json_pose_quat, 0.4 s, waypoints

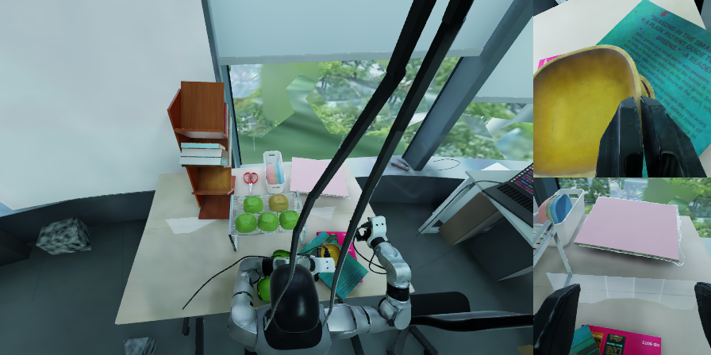R 315 -305 270, 95 13 -27, 13 -99 -1, 69. L 205 -194 129, 13 -83 -54, -93 8 -35, 2. Camera -115 66 1021, 67 -3 -74, -6 -100 -1
{"right": {"position": [0.315, -0.305, 0.270], "rotation": [0.043, -0.796, -0.049, -0.601], "gripper": 0.069}, "left": {"position": [0.205, -0.194, 0.129], "rotation": [0.229, 0.531, -0.698, 0.423], "gripper": 0.002}}

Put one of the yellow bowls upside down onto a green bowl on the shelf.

{"right": {"position": [0.324, -0.291, 0.280], "rotation": [0.050, -0.794, -0.051, -0.604]}, "left": {"position": [0.205, -0.187, 0.178], "rotation": [0.259, 0.522, -0.673, 0.455], "gripper": 0.000}}
